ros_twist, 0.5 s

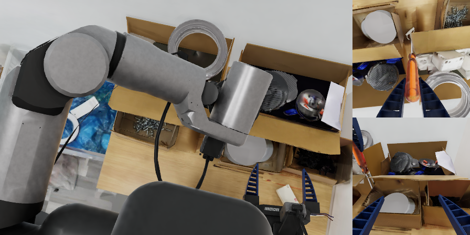R 243 -217 145, 96 13 -26, 12 -99 -5, 102. L 361 -58 219, 26 2 -97, 8 100 5, 23. Camera 120 -5 1146, 19 4 -98, 23 -97 0

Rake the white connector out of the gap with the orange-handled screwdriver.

right_twist: {linear: {x: 0.000, y: 0.000, z: 0.000}, angular: {x: 0.00, y: 0.00, z: 0.00}}
right_gripper: {position: 0.102}
left_twist: {linear: {x: -0.100, y: -0.006, z: -0.012}, angular: {x: -0.01, y: 0.11, z: -0.55}}
left_gripper: {position: 0.000}
